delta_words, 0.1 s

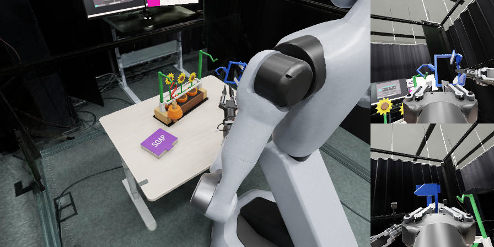R 263 576 994, -89 -45 -2, -10 14 98, 6. L 189 601 908, 1 -36 93, 98 21 7, 23. Camera 825, -1 67 74, 100 1 0

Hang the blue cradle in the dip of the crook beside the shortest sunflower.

R up 2 tipaway 0 close 6 L right 0 tipaway 0 close 1
